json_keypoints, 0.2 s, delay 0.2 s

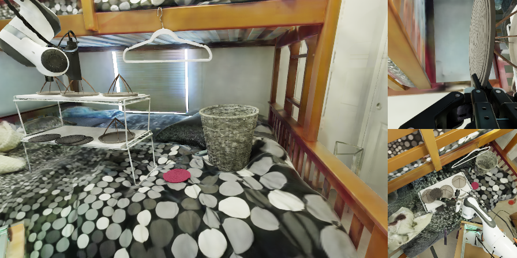R 611 -277 592, 100 3 -3, -4 6 -100, 5. Camera -498 -238 587, 77 -56 -31, -60 -80 -2
{"arm": {"points": [490.7, -281.1, 595.6, 611.0, -278.2, 603.9, 610.1, -276.6, 579.1]}}

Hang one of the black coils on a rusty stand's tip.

{"arm": {"points": [530.1, -261.2, 594.8, 650.2, -267.2, 599.8, 649.5, -266.0, 579.9]}}
